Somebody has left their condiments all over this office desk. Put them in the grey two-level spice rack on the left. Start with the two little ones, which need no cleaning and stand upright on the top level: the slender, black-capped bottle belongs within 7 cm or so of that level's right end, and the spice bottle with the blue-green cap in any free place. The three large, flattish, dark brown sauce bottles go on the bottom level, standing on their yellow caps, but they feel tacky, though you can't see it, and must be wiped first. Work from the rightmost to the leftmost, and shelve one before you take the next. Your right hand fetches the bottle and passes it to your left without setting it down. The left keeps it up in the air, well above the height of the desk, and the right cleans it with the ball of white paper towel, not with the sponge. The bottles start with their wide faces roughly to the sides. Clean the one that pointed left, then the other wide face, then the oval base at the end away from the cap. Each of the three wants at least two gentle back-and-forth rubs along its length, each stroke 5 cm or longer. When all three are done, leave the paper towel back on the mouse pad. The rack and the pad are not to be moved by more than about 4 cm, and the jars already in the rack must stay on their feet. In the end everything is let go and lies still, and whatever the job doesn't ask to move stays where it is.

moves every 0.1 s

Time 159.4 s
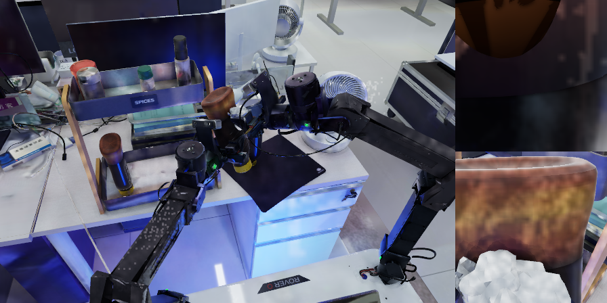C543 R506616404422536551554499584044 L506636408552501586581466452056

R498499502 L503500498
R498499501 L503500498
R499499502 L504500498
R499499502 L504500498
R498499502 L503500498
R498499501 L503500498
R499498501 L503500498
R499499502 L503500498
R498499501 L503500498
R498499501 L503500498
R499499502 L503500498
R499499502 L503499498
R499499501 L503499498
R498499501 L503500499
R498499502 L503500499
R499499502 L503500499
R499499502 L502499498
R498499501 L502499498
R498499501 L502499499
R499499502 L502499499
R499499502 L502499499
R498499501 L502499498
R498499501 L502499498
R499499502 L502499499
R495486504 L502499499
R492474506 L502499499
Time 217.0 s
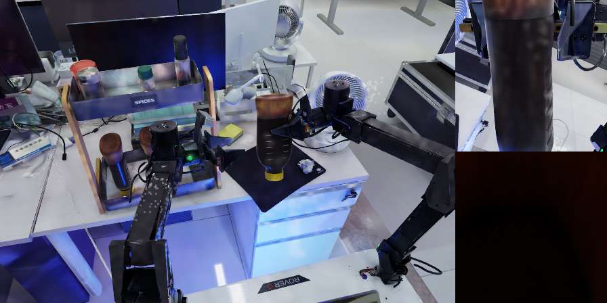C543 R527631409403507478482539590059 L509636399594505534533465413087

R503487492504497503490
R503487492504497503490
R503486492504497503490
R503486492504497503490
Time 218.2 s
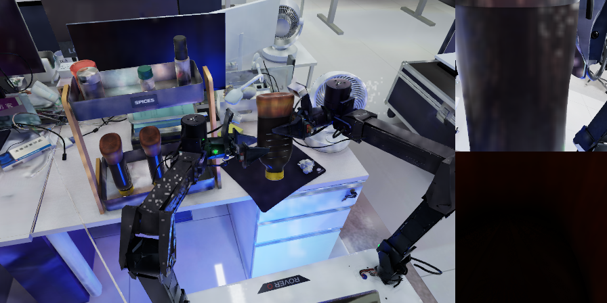C543 R528629408403506476480537591059 L526640404598504519519462409087

R502493495502498502490 L511501505
R502493496502498502490 L509501505
R502493496502499502490 L508501505
R502494496 L508500504
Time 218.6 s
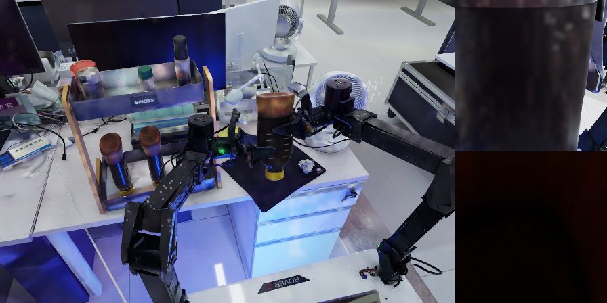C543 R528629408403506476480537591059 L530640404598504518519462409087

R502494496 L507500504
R502494496 L507500504
R502494496 L507501505
R502494496 L505501504
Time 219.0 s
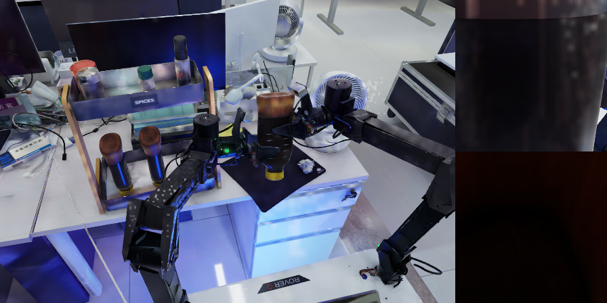C543 R528629408403506476480537591059 L533640405598504518519462410087

R502494496 L502500503
R502494496 L500499502
R502494497 L500499502
R501495497 L500500502
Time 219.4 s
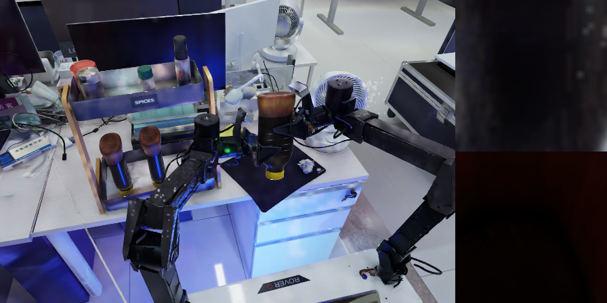C543 R528628408403505476479536591059 L533640405598504519519462410087

R501497498 L500500502
R501498499 L500500502
R501498499 L500500502
R501498499 L500500502
R501498499
R501498499
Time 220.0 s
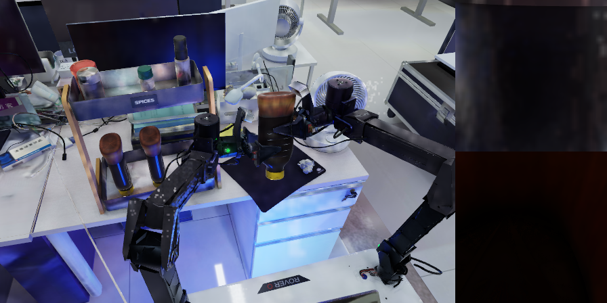C543 R528628407403505476479536591059 L533640405598504519520462410087

R500498499 L500501501500500500460
L500500501500501500460
L500500500500501500460
R500499497 L498502504499498501460
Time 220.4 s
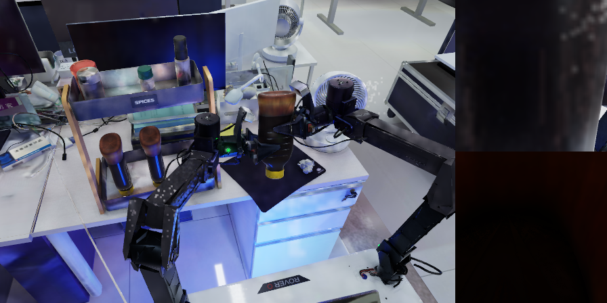C543 R528628408403505477480536591059 L534639405598504517517462409056

R500499497 L498502503499498501460
R500499497 L499503503499498501460
R500499497 L499503503
R500499497 L498503504
R500499497 L498503504
R500500497 L499503503
R500500497 L499503503
R500499497 L498503504
R500499497 L498503504
R500500497 L498503503
R500500497 L499502503
R500500497 L499503503
R500499497 L498503503
R500499497 L498502504
R500500497 L498503504
R500500497 L499503503
R500500497 L499503503
R500499497 L498503504
R500499497 L498503504
R500500497 L499503503
R500500497 L499503503
R500499497 L498502504
R500499497 L498503504
R500500497 L498503503
R500500497 L499503503
R500499497 L499503503
R500499497 L498503504
